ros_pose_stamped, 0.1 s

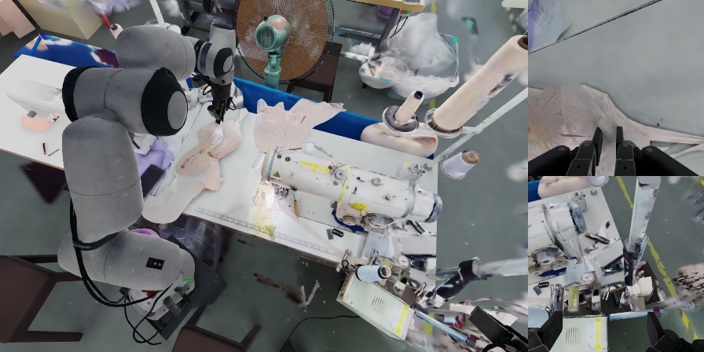R 349 -354 397, 48 2 -88, 2 -100 -1, 89. L 536 566 86, -34 -5 -94, 94 9 -34, 19. Camera 134 23 920, 34 26 -91, 61 -79 0
right_pose: {position: {x: 0.3489, y: -0.3544, z: 0.3971}, orientation: {x: -0.969, y: -0.007, z: -0.247, w: 0.007}}
right_gripper: {position: 0.0892}
left_pose: {position: {x: 0.5357, y: 0.5662, z: 0.0857}, orientation: {x: -0.660, y: -0.731, z: 0.134, w: 0.109}}
left_gripper: {position: 0.0186}

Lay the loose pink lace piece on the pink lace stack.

left_pose: {position: {x: 0.5344, y: 0.5680, z: 0.0859}, orientation: {x: -0.659, y: -0.732, z: 0.131, w: 0.113}}
left_gripper: {position: 0.0000}
